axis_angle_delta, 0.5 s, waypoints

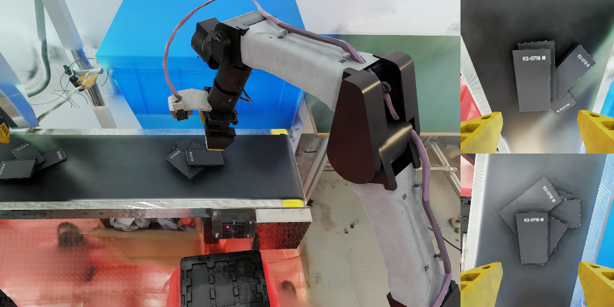R 380 15 111, -1 32 -95, 98 18 5, 69. L 344 466 86, 20 -9 -98, 98 -4 21, 68. Camera -53 -5 577, 62 -4 -78, -4 -100 3

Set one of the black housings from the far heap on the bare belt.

right position: -0.7 0.0 -2.0; rotation: -0.75 0.66 0.08 3.1; gripper: 6.8
left position: -0.6 -0.2 -0.7; rotation: -0.67 0.74 -0.11 2.0; gripper: 6.8
